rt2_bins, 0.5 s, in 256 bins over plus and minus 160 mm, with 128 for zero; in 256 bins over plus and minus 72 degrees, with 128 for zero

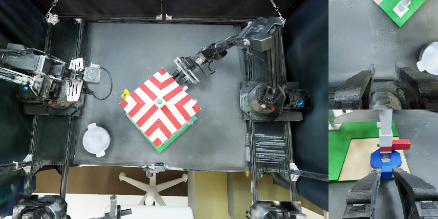R 63 -48 41, -65 72 -25, 75 66 -2, 16. L -9 258 216, -1 -34 -94, -100 0 1, 31. Camera -218 -22 935, 18 1 -98, 3 -100 0

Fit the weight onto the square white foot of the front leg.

0 121 135 127 128 128 128 255 128 128 128 128 128 128 120
